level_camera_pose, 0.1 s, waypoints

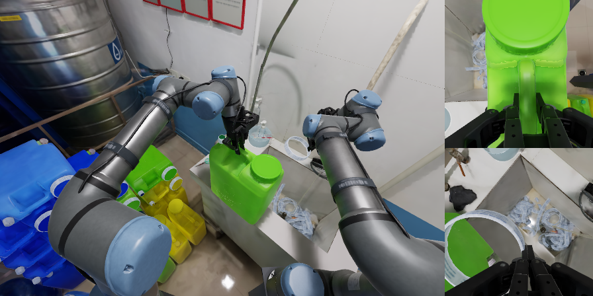R 408 629 560, -20 97 17, 98 20 1, 2. L 76 563 493, 23 96 -18, -69 3 -72, 23. Camera 939, 1 75 67, 100 -1 0
R602657390480597517598520501002 L519641373523596482431503428023

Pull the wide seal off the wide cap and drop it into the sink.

R603671391472593523594522525000 L519641373523596482431503428000
